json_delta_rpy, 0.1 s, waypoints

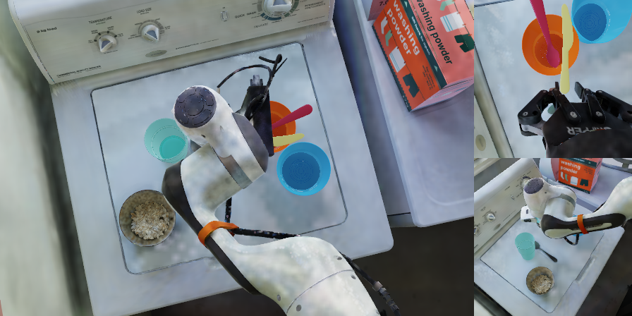R 672 130 57, -3 -16 -99, -99 16 1, 42. Camera 485 161 1155, 14 -3 -99, -22 -98 0

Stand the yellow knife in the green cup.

{"arm": {"position": {"x": 4.3, "y": 0.4, "z": -5.1}, "rotation": {"roll": 0.2, "pitch": -0.3, "yaw": -0.1}}}
